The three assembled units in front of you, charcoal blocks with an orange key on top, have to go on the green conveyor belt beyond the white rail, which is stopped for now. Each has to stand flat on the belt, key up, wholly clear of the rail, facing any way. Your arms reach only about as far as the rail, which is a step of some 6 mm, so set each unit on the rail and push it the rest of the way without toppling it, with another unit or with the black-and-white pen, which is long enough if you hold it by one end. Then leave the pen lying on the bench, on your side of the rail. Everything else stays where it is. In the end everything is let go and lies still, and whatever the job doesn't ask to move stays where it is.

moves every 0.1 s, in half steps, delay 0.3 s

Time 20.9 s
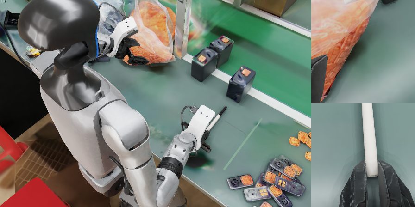C551 R540702383554555564577500436010e498664315 L488667438578553532537502407083e419661414

L492504508
L489504509
L492504506
L497502503
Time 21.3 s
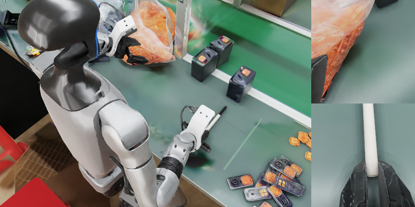C551 R540702383553555564577500436010e498664315 L488666437580552530535500406083e417660414

hold
hold
hold
hold
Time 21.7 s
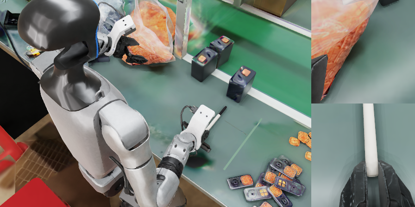C551 R540702383553555564577500436010e498664315 L487667438579552531536500407083e416660414

R501484498
R500468500
R513452514495502503491
R529440531495504505491
R531460531494502507491
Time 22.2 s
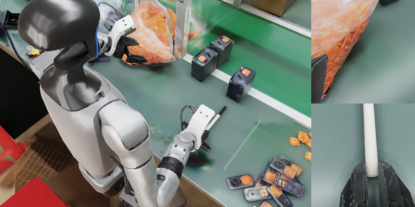C551 R539701383552557564578500437010e500664316 L487667438579553531537500407083e416660414

R524486519494502507491
R517500507497504503491
R512500501
R506494502
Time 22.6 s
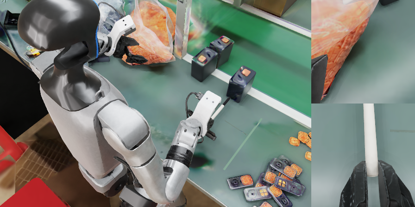C551 R543694388550560562578500437010e504663320 L487667438579553531537500407083e416660414

R505492504
R505492504
R505490504
R505492504
